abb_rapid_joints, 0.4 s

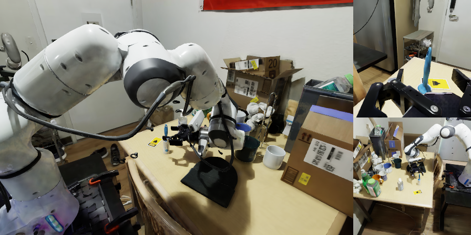R joints -29 56 21 -92 35 83 32, 484 115 118, -52 84 -16, 85 53 1, 84. Camera 108 -485 579, 52 72 -47, 82 -58 2
MoveAbsJ [-29.0,55.9,21.0,-91.8,34.8,83.5,32.4], vmax, fine, tool0;
g_MoveTo 84.1;

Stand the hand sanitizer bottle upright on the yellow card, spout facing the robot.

MoveAbsJ [-29.0,55.8,20.9,-91.7,34.7,82.6,32.7], vmax, fine, tool0;
g_MoveTo 84.0;
